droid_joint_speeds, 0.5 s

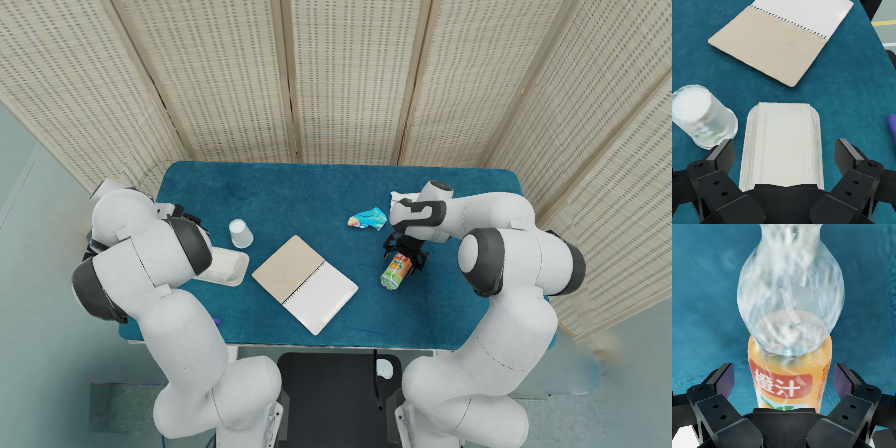R joints -26 28 27 -128 4 132 -14, 444 -189 36, -36 26 -89, -56 -83 -1, 85. L joints 20 22 16 -117 -33 105 108, 443 439 138, -10 -61 -78, -99 15 1, 85. Camera -86 15 1228, 50 1 -87, 3 -100 1

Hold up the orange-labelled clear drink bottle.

[0.02, 0.00, -0.02, 0.00, 0.01, 0.00, -0.01, 0.00, 0.00, 0.00, 0.00, 0.00, 0.00, 0.00, 0.00, 0.00]
